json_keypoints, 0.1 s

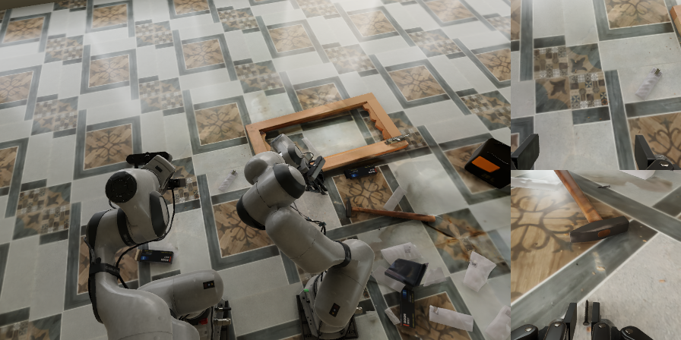R 445 -332 17, -47 -62 -63, -80 60 0, 19. L 349 296 387, 47 1 -88, 2 -100 0, 89. Camera -108 11 1244, 49 -2 -87, -8 -100 -2
{"right": {"points": [501.0, -258.1, 93.0, 460.1, -343.8, 17.1, 429.0, -320.3, 17.2]}, "left": {"points": [292.3, 294.4, 492.6, 349.6, 241.3, 386.4, 347.7, 350.5, 386.9]}}

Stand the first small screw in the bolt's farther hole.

{"right": {"points": [498.7, -257.1, 90.6, 458.9, -342.3, 13.5, 427.4, -318.5, 13.5]}}
